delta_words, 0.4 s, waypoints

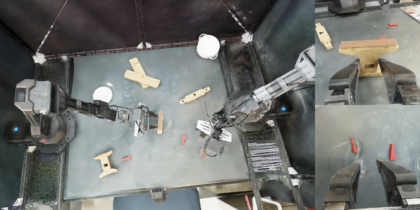R 188 851 108, -27 88 -38, -92 -13 38, 25. L -9 869 200, 93 35 -8, -8 0 -100, 34. Camera 923, -1 95 31, 100 2 0

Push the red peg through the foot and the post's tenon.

R right 17 down 10 near 14 tipaway 3 ccw 12 tipright 8 close 1 L right 0 close 34
